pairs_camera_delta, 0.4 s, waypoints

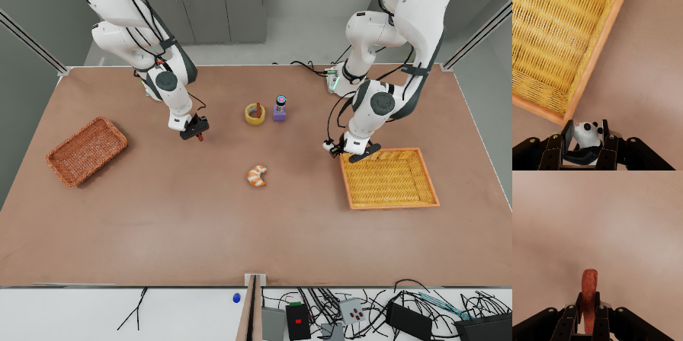R -284 -183 972, 1 32 95, -87 48 -15, 18. L 370 -78 899, 2 34 94, -89 44 -14, 41. Camera 938, -1 -33 -94

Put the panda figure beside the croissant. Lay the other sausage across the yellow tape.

R: position x=+155 y=-89 z=+11 rotation rx=-0.7 ry=+5.8 rz=+16.2 grip=-10 | L: position x=-179 y=+1 z=+11 rotation rx=+0.9 ry=+6.1 rz=+17.5 grip=-41
